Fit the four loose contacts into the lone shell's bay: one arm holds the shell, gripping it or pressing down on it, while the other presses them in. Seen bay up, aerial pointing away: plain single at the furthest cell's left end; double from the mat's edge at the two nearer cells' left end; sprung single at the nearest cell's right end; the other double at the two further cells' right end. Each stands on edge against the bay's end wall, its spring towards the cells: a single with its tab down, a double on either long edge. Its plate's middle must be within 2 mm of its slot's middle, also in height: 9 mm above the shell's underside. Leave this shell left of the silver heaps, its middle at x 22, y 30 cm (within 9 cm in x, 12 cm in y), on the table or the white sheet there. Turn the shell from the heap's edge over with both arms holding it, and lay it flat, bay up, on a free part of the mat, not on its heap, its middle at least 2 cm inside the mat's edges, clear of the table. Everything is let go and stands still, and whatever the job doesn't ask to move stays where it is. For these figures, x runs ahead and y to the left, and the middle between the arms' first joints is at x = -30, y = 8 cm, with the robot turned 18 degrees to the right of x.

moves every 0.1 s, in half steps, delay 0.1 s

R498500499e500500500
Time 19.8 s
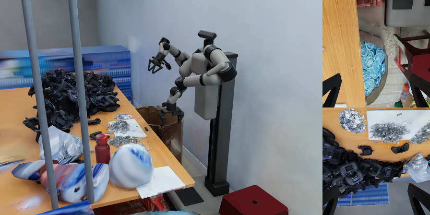C520 R479621759445580478534498406089e546620827 L512676658502600501594498533089e578588623

R493498502496504499500e500502500
R486496504491506497500e498506499
R478492507485510495500e496508499
R469488510480516495500e496510499
R462484512477518494500e494512498
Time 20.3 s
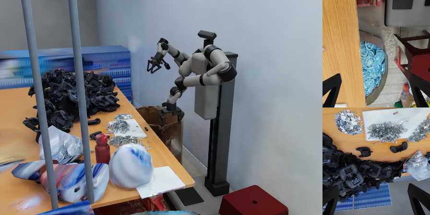C520 R476621759447581475530490405089e545621827 L512676658502600501594498533089e578588623

R455484512471518492500e491514497
R448482513467522490500e489516496
R444482514464524489500e487518493
R437482516462524488500e484520492
R430484518460526488500e482522491
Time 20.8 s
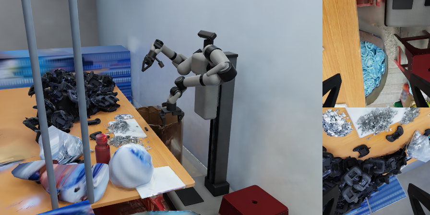C520 R464618761451578461510461409089e542624826 L512676658502600501594498533089e578588623

R426486518458528487500e481522489
R422488517454528486500e477524487
R416494517454528486500e474524484
R412500513455528484500e470524483
R410506508455528484500e467522480
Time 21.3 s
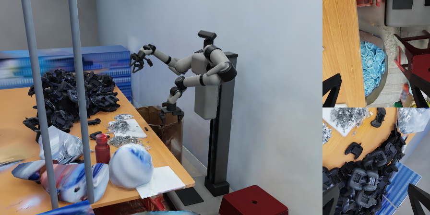C520 R444618763451567444482429431089e535630822 L512676658502600501594498533089e578588623

R408514501455528482500e464522476
R409522493458526481500e461520473
R410530485462526480500e458518470
R412536473464526481500e456514467
R417542458469522480500e453512464
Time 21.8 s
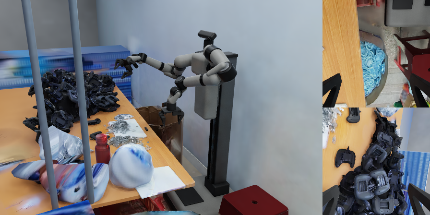C520 R421626760448554434454417468089e526634816 L512676658502600501594498533089e578588623

R424550445473520480500e452508462
R432550435480520480500e451504459
R442552424485518482500e452500457
R451552412489514483500e452496455
R461554406495512485500e453492453
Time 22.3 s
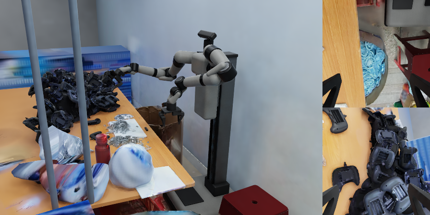C520 R405643743447552433435425493089e514636806 L512676658502600501594498533089e578588623

R473550403500512489500e455490452
R484544401505510491500e457486453
R493544402508506494500e460482452
R499538408513504498500e462478452
R505532415516504502500e466478454
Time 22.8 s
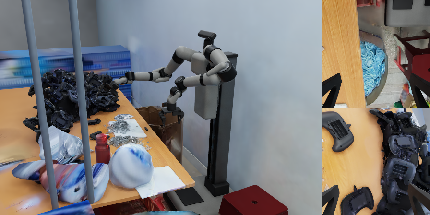C520 R401659718448560440427432496089e504632795 L512676658502600501594498533089e578588623

R509524420517504506500e469476457
R511520427518502509500e472474458
R513518439519500511500e476474460
R512510449521500514500e479476463
R512506455520500516500e482476466
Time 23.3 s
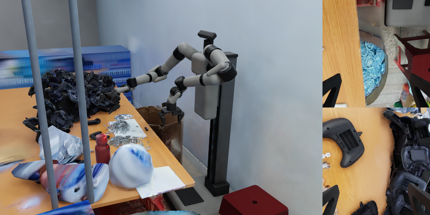C520 R406668700443567452430430485089e497627785 L512676658502600501594498533089e578588623

R510500459517500517500e484476469
R510498467515498516500e487478472
R507496475514498515500e489482477
R502494482512500513500e492484480
R503494486509500510500e493488483
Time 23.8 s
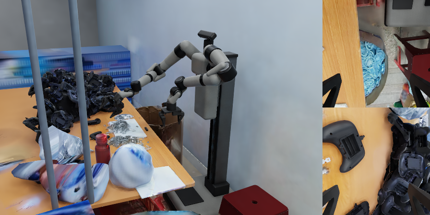C520 R410670692435566462439425474089e494622779 L512676658502600501594498533089e578588623

R502492488506498508500e496490488
R498496493504498506500e498494493
R496498499e499498496
hold
hold
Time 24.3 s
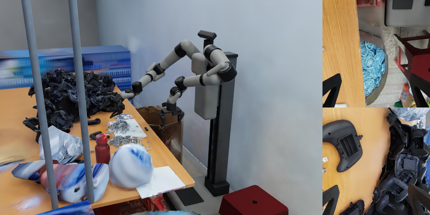C520 R410670690432564464443423470089e493620777 L512676658502600501594498533089e578588623

hold
hold
hold
hold
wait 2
R494522494500500500484 L482510502500484500492
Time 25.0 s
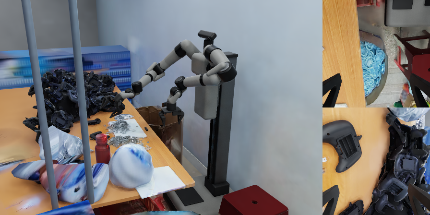C520 R410669690432564464444423470089e493620776 L512676658502600501594498533089e577589623

R488542487500500500484 L464518504500468500492
R488554481499498497477 L454526511499462502488
R490554480497496497486 L460528518500462500493
R488550479498496499477 L460528518503462499489e447568511
R488552481498498499485 L458528517503462499493e450570516
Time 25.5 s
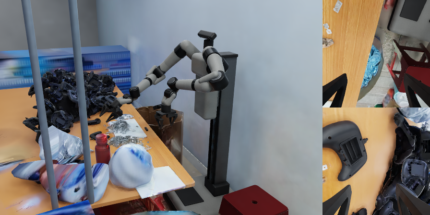C520 R406679688433565464444424468054e494624769 L503680658501600500580500559072e568601624

R493554478499498497476 L457526512500462500488
R493552478499498497485 L458528517502464501492
R496548482496498499491 L465532521503464499489
R500546487 L457526512500462500493
R505548493 L450520510501460503489
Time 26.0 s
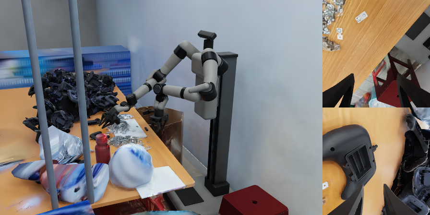C520 R402691684433565464444424468025e495628759 L492686660500600499555501583053e555613629

R506550496 L457526514502460501492
R506530494 L454516505497460501488e404320561
R509512493 L425492484490456509493e406348579
R504500495 L424476475487470512500e440408561
R501498496 L448488498493486508496
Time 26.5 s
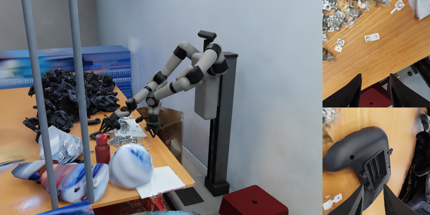C520 R403699684434565464443424468025e496630754 L484694662502600501524499597036e539595640

L478516515502486501500
L490528505501486498500
L496524501498494499500
L497520503e484494522
L503520503e485490524
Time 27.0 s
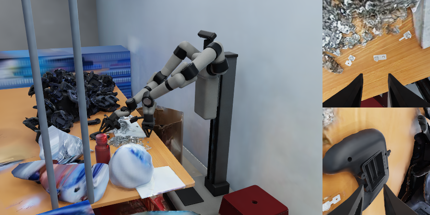C520 R403698684433565463443424468025e496630754 L479696662500600500515501599032e534593646

L496510505
L485500505
L492508504
L495510502e487488523
L499512504e486484527
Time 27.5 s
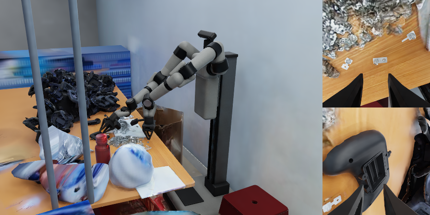C520 R403698684434565463443424468025e496631754 L479700662500600499515501599032e532592649

L496504505
L485494505
L493496502
L496498501
L496498501
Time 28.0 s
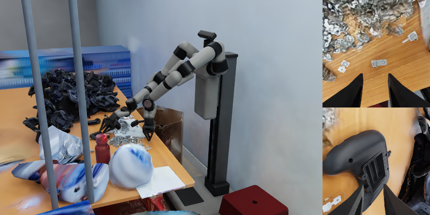C520 R403698684434565463443424468025e496631754 L479701663500600499515501599032e530591652

L497498503
hold
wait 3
R499506502
R502512501
R504516501
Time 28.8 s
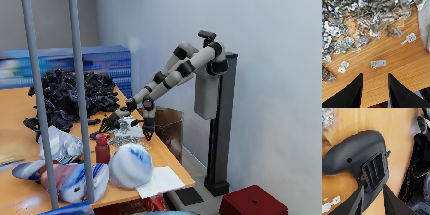C520 R403699684433565463444424469025e496631754 L479701663500600500515500599032e530591652

R508516496
R504508495
R500506494
R500508494
R503512492
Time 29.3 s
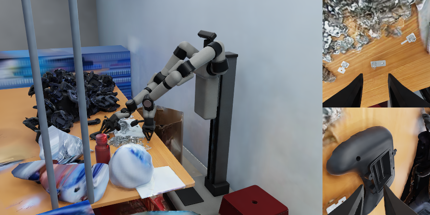C520 R403701685433565463443424469025e496631753 L479701663500600500515500599032e530591652

R501512490
R503508492
R505504491
R505502493
R505500493
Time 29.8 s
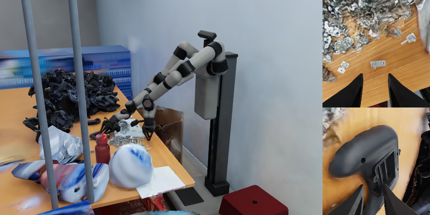C520 R402703685433565463443424469025e497631750 L479701663500600500515500599032e530591652

R505500493
R504502495
R501502496
R501500496
hold
hold
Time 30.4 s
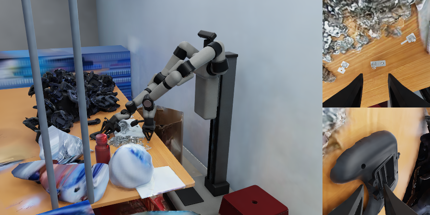C520 R403703684433565463443424469025e497631749 L479701663500600500515500599032e530591652

hold
hold
R500500500
R500502500
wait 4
R497500497
R494498494
R493498491
R498498493
R506502496
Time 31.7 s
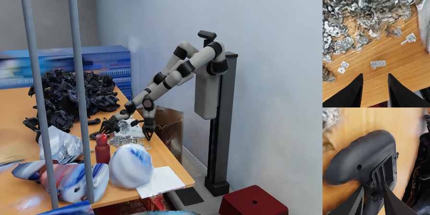C520 R402703683433565463444424469025e497630747 L479701663500600500515500599032e530591652

R504502499500500500491
R502504505500502500491
R502506507500502500495
R502504507
R500504506
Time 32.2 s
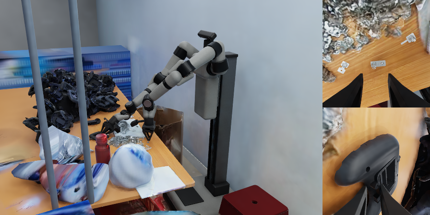C520 R402703682433565463444424468017e497630747 L479701663500600500515500599032e530591652

R500504506
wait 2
R499502504502502501492
R499502504503502499492
R502502501501500498493
R502502501501500498494
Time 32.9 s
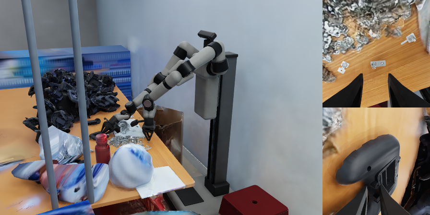C520 R402703683433564463444423469016e497631747 L479701663500600500515500599032e530591652

R500500500500500500494
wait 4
L499506502
L501510504
L500512506500498500500
L503512503
L504514501e492496516
L502514501e491494520
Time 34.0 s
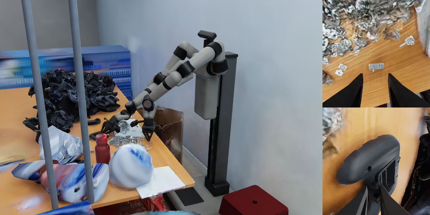C520 R402703683433564463444423469015e497631747 L479703664500600500514500599032e529592653

L499510504
L492502504
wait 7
L500502500
L500506500
L500508500
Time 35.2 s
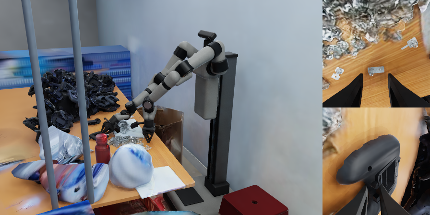C520 R402703683433564463444423469015e497631747 L478704664500600499514501599032e528592655

L504512501
L504510501
L504506501
hold
hold
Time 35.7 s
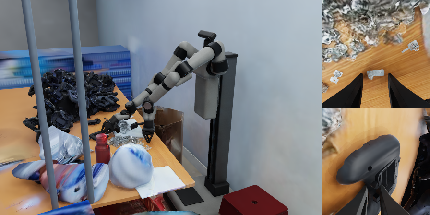C520 R402703683433564463444423469015e497631747 L478706664500600500513500599032e528593656

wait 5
L500502500
hold
hold
hold
hold
L499500497500500500480
L499500497500500500480
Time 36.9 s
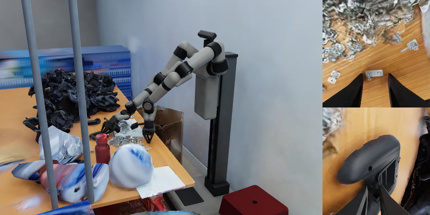C520 R402703683433564463444423469015e497631747 L479706664500600500514500599027e528593656

L501500498500500500490
L500500500500500500493
L502500501502500501493
L500500500502500501493
hold
hold
